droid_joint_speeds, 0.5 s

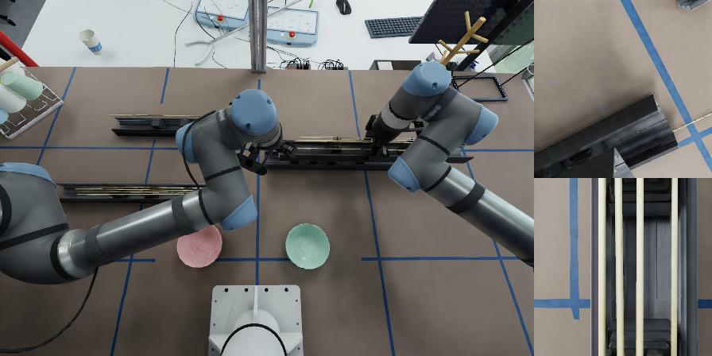R joints 52 -69 100 -90 123 138, 529 -363 125, 0 0 -100, -100 1 0, 58. L joints -31 -146 -86 -96 -97 -223, 515 -54 174, 29 -16 -94, 48 88 0, 88. Camera 164 -16 808, 37 -2 -93, -1 -100 2

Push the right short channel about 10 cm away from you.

[-0.26, -0.15, 0.20, 0.07, -0.15, 0.24, 0.79, 0.00, 0.00, 0.00, 0.00, 0.00, 0.00, 0.00]
